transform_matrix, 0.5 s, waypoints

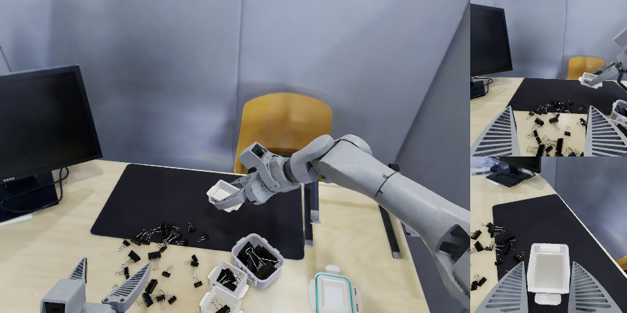R 657 69 106, 28 63 -73, 92 -39 2, 75. L 366 260 187, 93 1 -36, 2 -100 2, 119. Camera 20 12 800, 76 5 -65, 9 -100 3
right matrix: 0.274 0.919 0.283 0.657 0.672 -0.393 0.627 0.069 0.688 0.018 -0.726 0.106; gripper: 0.075
left matrix: 0.358 0.016 0.934 0.366 0.027 -1.000 0.007 0.260 0.933 0.023 -0.358 0.187; gripper: 0.119

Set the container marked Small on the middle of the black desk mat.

right matrix: 0.384 0.866 0.321 0.670 0.665 -0.500 0.555 0.110 0.641 0.000 -0.768 0.077; gripper: 0.055
